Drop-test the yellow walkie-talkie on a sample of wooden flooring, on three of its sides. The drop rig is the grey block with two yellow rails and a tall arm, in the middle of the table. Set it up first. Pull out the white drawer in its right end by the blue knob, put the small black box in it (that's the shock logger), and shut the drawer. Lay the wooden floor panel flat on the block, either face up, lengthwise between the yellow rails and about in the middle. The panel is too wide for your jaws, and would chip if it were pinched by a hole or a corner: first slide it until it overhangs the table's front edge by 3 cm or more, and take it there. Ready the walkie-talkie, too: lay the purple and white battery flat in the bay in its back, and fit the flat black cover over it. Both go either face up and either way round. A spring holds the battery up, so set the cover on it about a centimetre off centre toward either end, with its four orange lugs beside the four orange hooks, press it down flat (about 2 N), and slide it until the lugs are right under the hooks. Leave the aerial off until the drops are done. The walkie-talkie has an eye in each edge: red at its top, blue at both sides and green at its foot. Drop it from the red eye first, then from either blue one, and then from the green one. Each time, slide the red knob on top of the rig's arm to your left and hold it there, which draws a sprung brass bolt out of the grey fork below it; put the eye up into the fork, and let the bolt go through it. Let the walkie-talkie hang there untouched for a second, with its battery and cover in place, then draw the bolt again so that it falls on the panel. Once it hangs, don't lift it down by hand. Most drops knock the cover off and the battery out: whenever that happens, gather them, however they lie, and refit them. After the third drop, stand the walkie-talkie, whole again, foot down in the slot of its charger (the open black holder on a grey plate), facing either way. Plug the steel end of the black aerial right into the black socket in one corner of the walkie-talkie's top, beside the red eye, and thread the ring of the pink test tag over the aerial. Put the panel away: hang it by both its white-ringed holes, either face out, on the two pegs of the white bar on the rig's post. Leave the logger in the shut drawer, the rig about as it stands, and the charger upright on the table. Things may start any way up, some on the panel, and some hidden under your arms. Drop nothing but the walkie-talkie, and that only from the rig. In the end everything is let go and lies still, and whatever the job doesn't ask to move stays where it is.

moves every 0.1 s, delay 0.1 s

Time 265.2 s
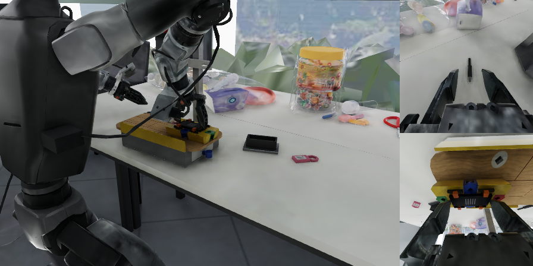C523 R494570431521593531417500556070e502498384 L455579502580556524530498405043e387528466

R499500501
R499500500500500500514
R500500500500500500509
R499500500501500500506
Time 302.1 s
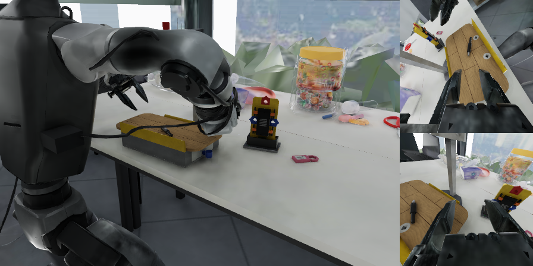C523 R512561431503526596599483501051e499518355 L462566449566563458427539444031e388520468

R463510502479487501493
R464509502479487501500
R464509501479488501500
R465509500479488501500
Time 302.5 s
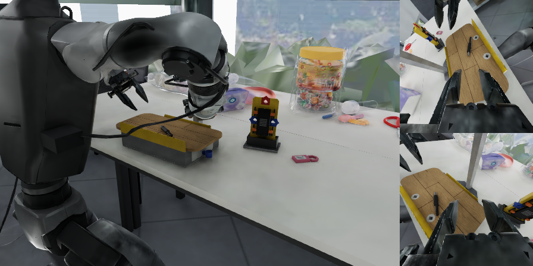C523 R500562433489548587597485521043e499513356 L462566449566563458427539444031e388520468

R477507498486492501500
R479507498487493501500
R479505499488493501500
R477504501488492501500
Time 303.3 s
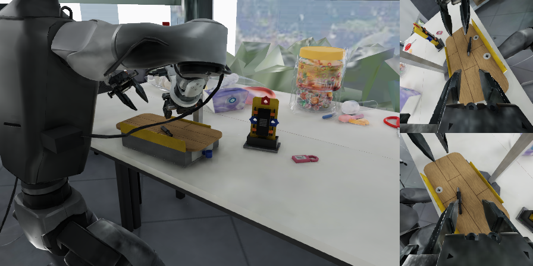C523 R487565433475570567591494540043e502514362 L462566449566563458427539444031e388520468

R490502500494497500500
R491501500495497500500
R491501500495497500500
R490501500495497501500
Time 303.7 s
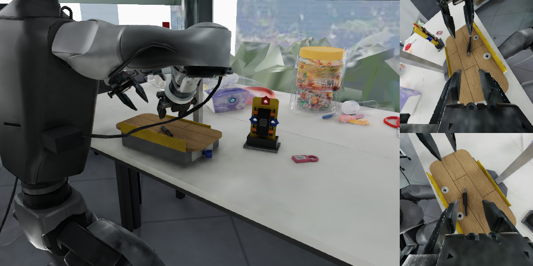C523 R483566434473575561590497544043e504515365 L462566449566563458427539444031e388520468

R494500501496498500500
R498500500
hold
hold
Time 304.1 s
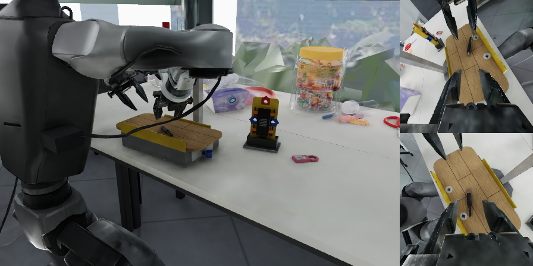C523 R481566433471577557588499547043e505516368 L462566449566563458427539444031e388520468

hold
hold
hold
hold
hold
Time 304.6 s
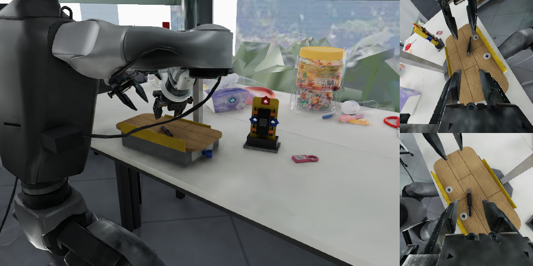C523 R481566433471577557588499547043e505516368 L462566449566563458427539444031e388520468

hold
R499508502501500501484
R498514503501500501484
R499516504502500500492
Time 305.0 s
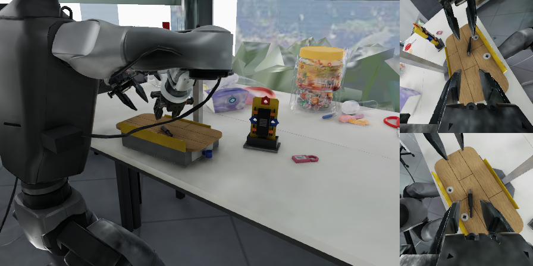C523 R480567434470577557588500547032e505517368 L462566449566563458427539444031e388520468

R501513503
R501511502
R500509502
R500509502
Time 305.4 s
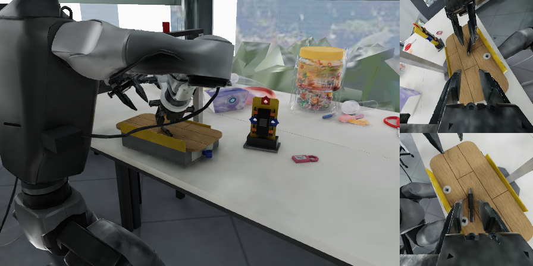C523 R481572435471576558589499546027e505521369 L462566449566563458427539444031e388520468

R499509502
R500509502
R500507501
R500504500
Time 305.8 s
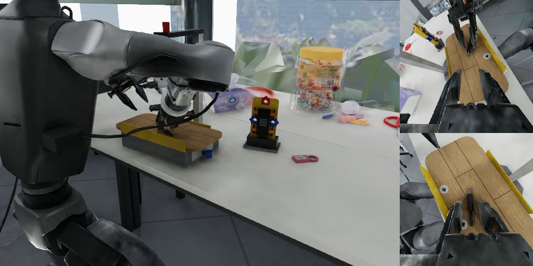C523 R480574435470576558589499546027e505522370 L462566449566563458427539444031e388520468

R500502500
hold
hold
R499501500500499500473
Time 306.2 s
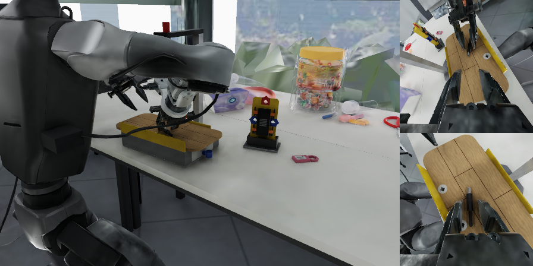C523 R480575436471576558589499546027e505523370 L462566449566563458427539444031e388520468

R499501500500499500473
R499501499500500500487
R500501499500500500490
R500500499500500500490
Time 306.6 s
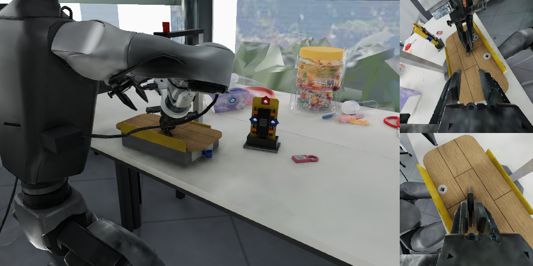C523 R480575436471576558589498546010e505523370 L462566449566563458427539444031e388520468

R500501499500500500490
hold
hold
hold
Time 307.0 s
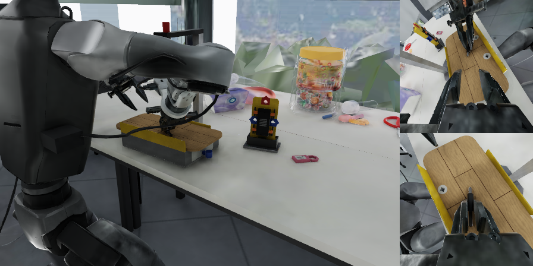C523 R480575436471575559589498546010e505522370 L462566449566563458427539444031e388520468

hold
R504487494499499499490
R507474490499498498490
R508472491499492493490
R506479494499487489490
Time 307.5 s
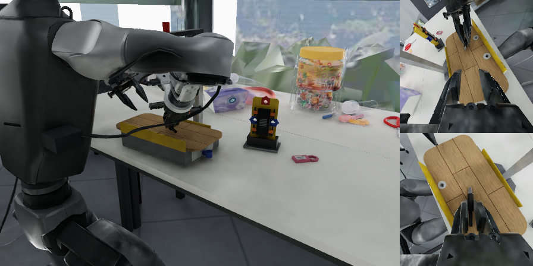C523 R483571433473578557588496548010e505518368 L462566449566563458427539444031e388520468

R510486494499485485490
R515488494499485483490
R518487495499485483490
R521486496499484482490
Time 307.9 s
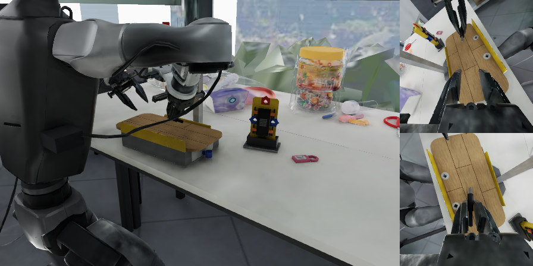C523 R486565431476583551576484562010e504514367 L462566449566563458427539444031e388520468

R522487497499485482490
R519488499499484482490
R519488501499484482490
R520488501499484482490
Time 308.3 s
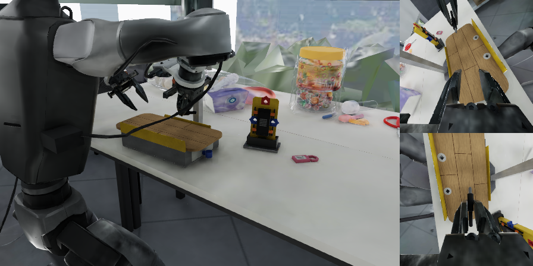C523 R493560429486589544555470578010e503511366 L462566449566563458427539444031e388520468

R522488501499484482490
R524488502499485482490
R524487503499485482490
R525487503499485482490
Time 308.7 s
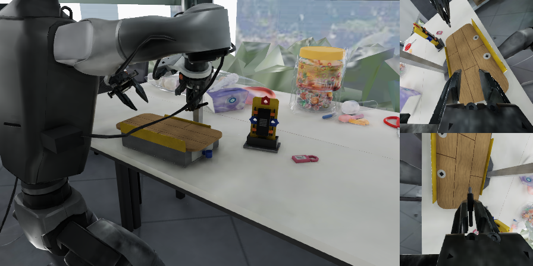C523 R499557430496591540532463587010e503509365 L462566449566563458427539444032e388520468

R525487504499485482490
R525487504499484481490
R524487505499484481490
R524487506499484482490
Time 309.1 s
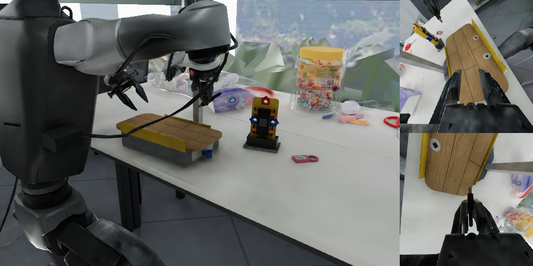C523 R506554430507592539510460591010e503509365 L462566449566563458427539444032e388520468

R525488507499485482490
R524488508499484482490
R524488508499484482490
R523488509499485482490
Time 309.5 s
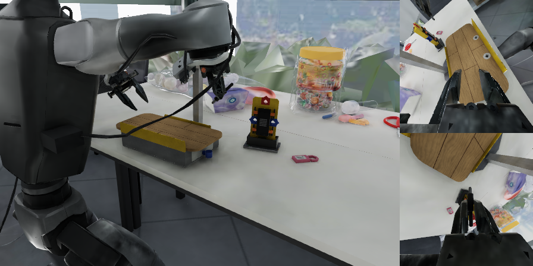C523 R514550432519590540481463591010e503508367 L462566449566563458427539444032e388520468

R523489510499485482490
R522489511499484482490
R522489511499484482490
R521489511499484482490
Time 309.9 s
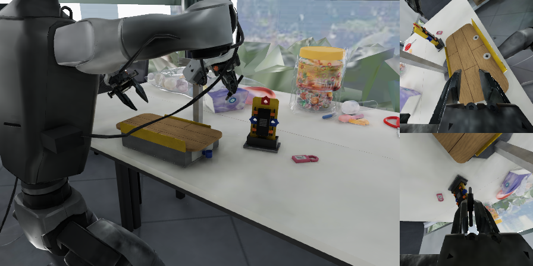C523 R520548435529586542460471587010e504508368 L462566449566563458427539444032e388520468

R521490512499485482490
R522490513499485481490
R522491515499486483490
R521492515500488485490
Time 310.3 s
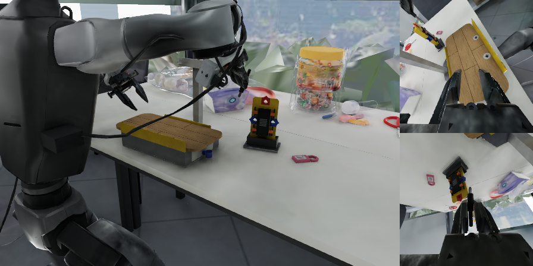C523 R526547439537580547439483578010e505509371 L462566449566563458427539444032e388520468

R518493513500490488490
R513493509500494492490
R510493508500495493490
R508494509501495494490
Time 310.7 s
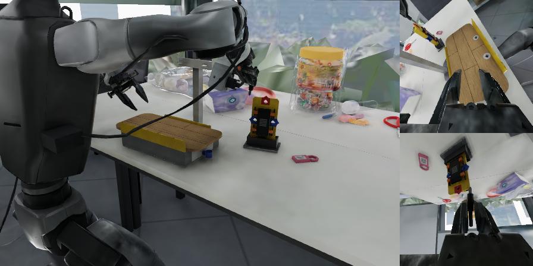C523 R531547442542576550429493570010e505509374 L462566449566563458427539444032e388520468

R508494509501495494490
R508493509501495494490
R508493509501495494490
R508493509501495494490
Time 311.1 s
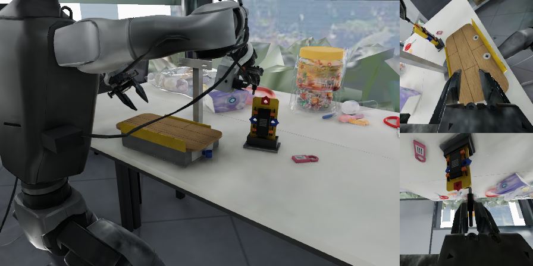C523 R533547444543574552425498566010e505510375 L462566449566563458427539444032e388520468

R506493507502497495490
R504493505502499497490
R502493504
R501494503
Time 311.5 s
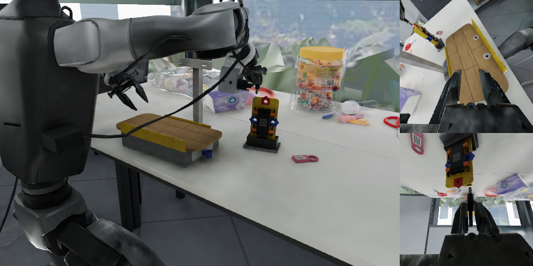C523 R534547445545572553423501563010e506510376 L462566449566563458427539444032e388520468

R501494503
R501494503
R501494503
R501495503
R500497502
hold
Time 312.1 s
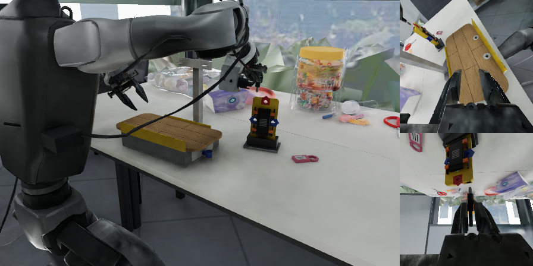C523 R534546446545571554423501563010e506510376 L462566449566563458427539444032e388520468

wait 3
R502501501501500498490
R504503503502500497490
R505505503502500496490
R503507502501500497490
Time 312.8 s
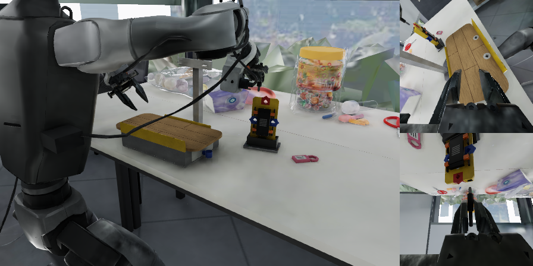C523 R536546446547569555423501564011e506510376 L462566449566563458427539444032e388520468

R501508501
R500507500
R500505499
R500504499
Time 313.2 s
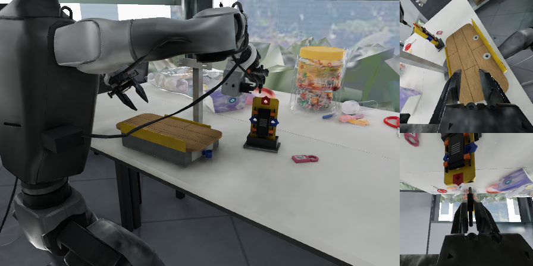C523 R536547447549567556423502564011e506511377 L462566449566563458427539444032e388520468

R500504499
R500504499
R499504499
R500503499
hold
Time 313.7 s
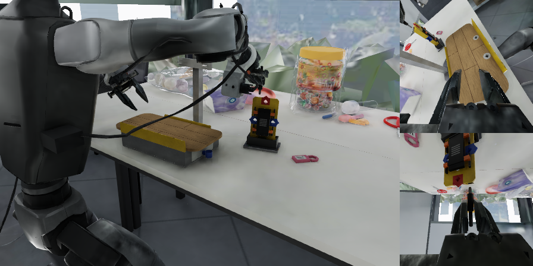C523 R536548447548567556423502564011e506511377 L462566449566563458427539444032e388520468

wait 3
R499501500
R499503500
R499505500
R500506500
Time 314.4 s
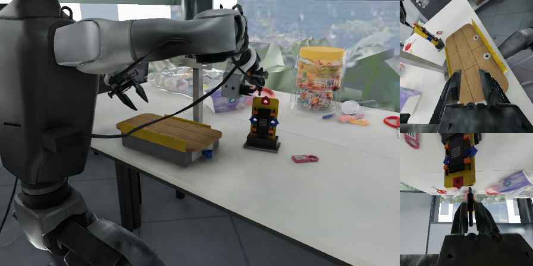C523 R536549447548568555423502564011e506512377 L462566449566563458427539444032e388520468

R500507500
R500507500
R500504500
hold
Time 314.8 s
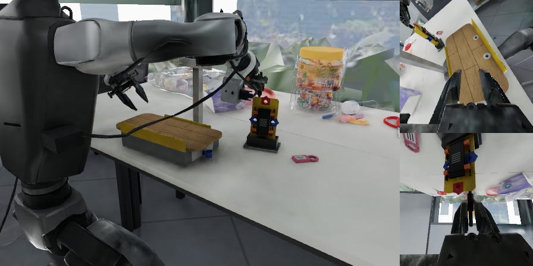C523 R536551447548568555423502564011e506513376 L462566449566563458427539444032e388520468

hold
hold
R500503500
R500506500
R499507499
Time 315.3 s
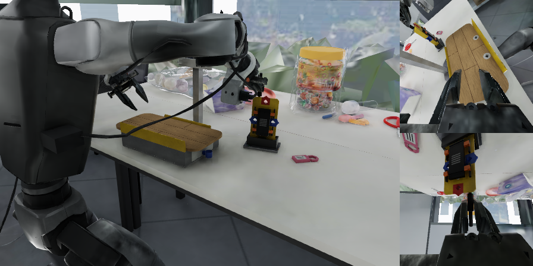C523 R536552447548568556423502564011e506513376 L462566449566563458427539445032e388520468

R499507499499499501490
R498508498
R498507498
R497507498498499502490
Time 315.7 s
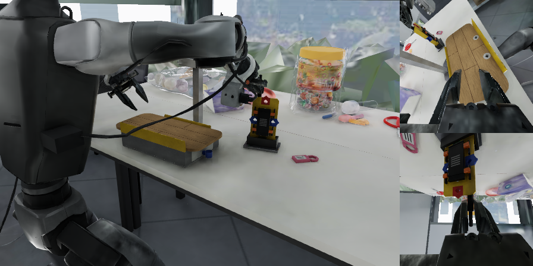C523 R536553447549567556423502564011e506514376 L462566449566563458427539445032e388520468

R498507497497500502490
R497508497497499502490
R497507498497499502490
R497507498
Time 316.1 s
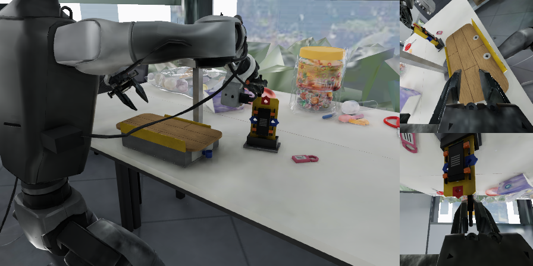C523 R536553447548567556423502563011e506514376 L462566449566563458427539445032e388520468

R497507498
R498506498
R498506498
R498506498
R498506498
R498506498
R498506498
R498506498
R498506498
R498506498
R498506498
R499503499499500500490
R500500500
R500500499500500500518
R500501499500500500518
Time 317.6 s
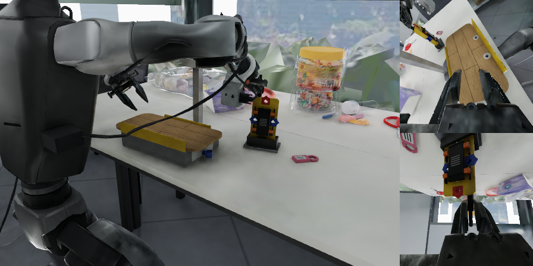C523 R536553447548568556422503563012e506514376 L462566449566563458427539445032e388520468

R500499500501500500513
R502495501
R502495501
R502495501
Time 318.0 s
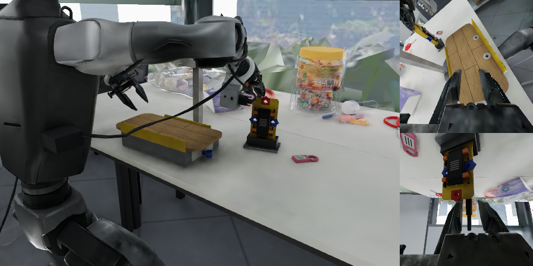C523 R535555446547569556422503562027e506514376 L462566449566563458427539445032e388520468

R503495501
R502495501
R502496501
R501497501
R501498501
hold
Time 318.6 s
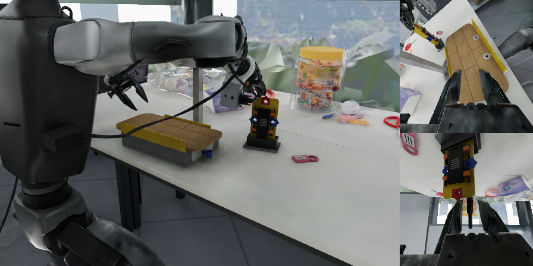C523 R535554447547568556422502563027e506514376 L462566449566563458427539445032e388520468

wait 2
R495493494 L492500504505498495500
R489488488 L483501507511495490500
R484491477499503502500 L479500506514495487500
R480499470498505503500 L481499502514497487500
